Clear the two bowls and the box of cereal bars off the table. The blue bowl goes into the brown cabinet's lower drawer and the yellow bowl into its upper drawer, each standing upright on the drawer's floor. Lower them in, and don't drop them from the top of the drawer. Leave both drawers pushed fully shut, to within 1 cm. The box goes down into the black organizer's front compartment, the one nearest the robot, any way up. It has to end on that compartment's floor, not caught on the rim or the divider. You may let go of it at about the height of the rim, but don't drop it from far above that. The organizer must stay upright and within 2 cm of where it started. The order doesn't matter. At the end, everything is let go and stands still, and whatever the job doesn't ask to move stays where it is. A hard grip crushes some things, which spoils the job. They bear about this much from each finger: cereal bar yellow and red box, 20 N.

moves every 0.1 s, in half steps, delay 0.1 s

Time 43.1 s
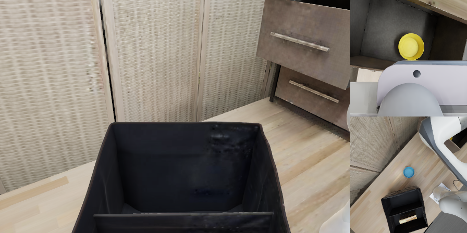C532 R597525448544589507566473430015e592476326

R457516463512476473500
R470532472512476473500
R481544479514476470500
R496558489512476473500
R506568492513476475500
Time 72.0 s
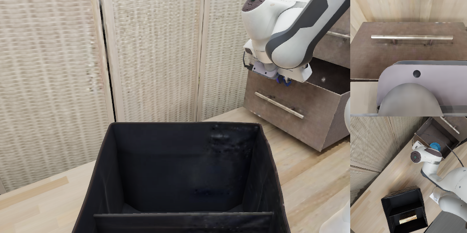C532 R588595439555578530450502587015e589476336

R536516526507498496500
R549500535
R559500540
R566500542
R564500543
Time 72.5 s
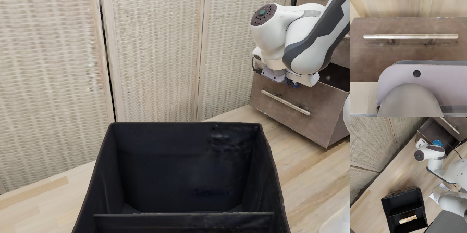C532 R601596446556576532450500587015e592477344

R561500539
R561500539
R563502541
R563502541
R558502538
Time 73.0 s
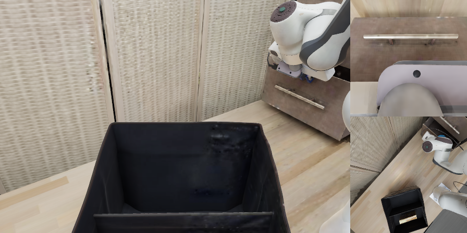C532 R617596456556576532450500587015e598479350

R548502533
R538502526
R530502522
R527500519
R522500516
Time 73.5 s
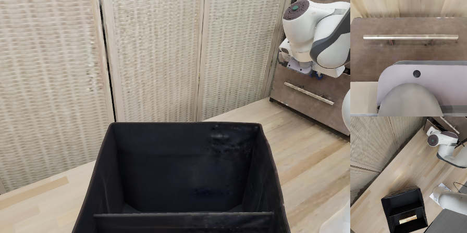C532 R627596461556576532450500587015e602481355

R519500513
R516500512
R516500512
R514500510
R514502510
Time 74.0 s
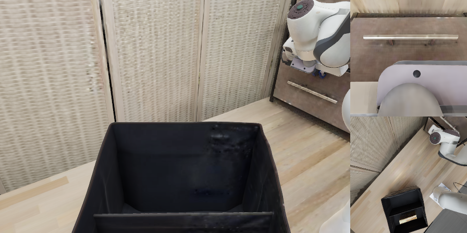C532 R630596463556577532450500587015e603481357

R514502512
R511502509
R506502506
hold
hold
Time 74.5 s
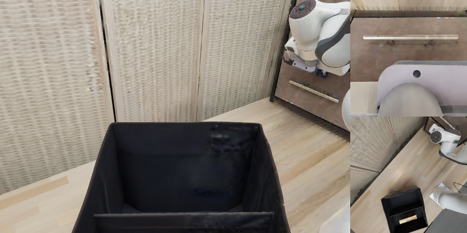C532 R631597464556576532450500586015e604482358

hold
hold
hold
hold
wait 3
R480480490500500500515
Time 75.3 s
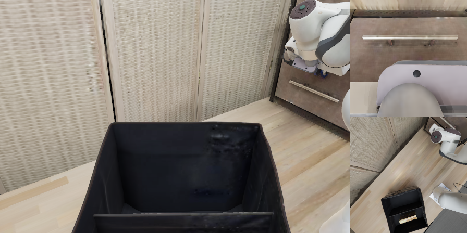C532 R631596465556576533450500586018e602481355

R461462477500500500515
R445450465498500501523
R445456461497502499516
R452460467497502499523
R452460467498502501516
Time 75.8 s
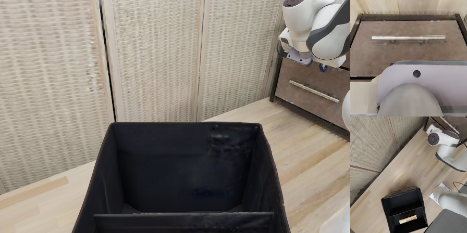C532 R620586459556576533450500586053e597478346

R451456465498500501523
R451458463497500499517
R469474474498502501511
R484490484
R500502494
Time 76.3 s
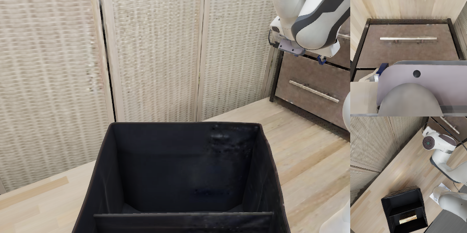C532 R611577453556576532450500587078e591476335

R496502495
R496502495
R496502495
R496502495
R496502495
R496502495
R497500497
hold
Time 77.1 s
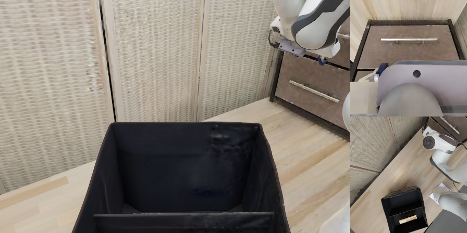C532 R611578453555577532450500587078e591476335

hold
hold
hold
hold
hold
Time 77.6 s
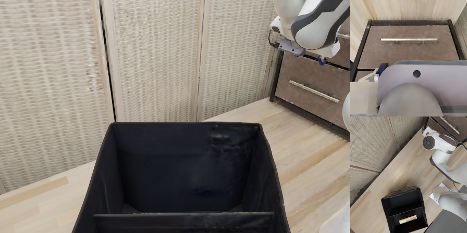C532 R611578453556577532450500587078e591476335

hold
hold
hold
hold
hold
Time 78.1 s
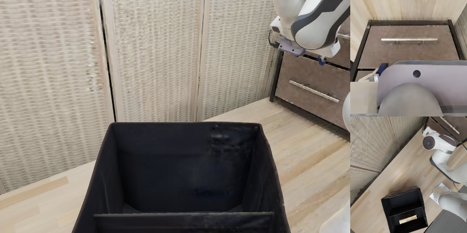C532 R611578453556577532450500587078e591476335

hold
hold
hold
hold
hold
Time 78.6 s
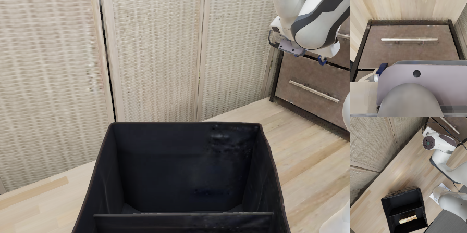C532 R611578453556577532450500587078e591476335

done
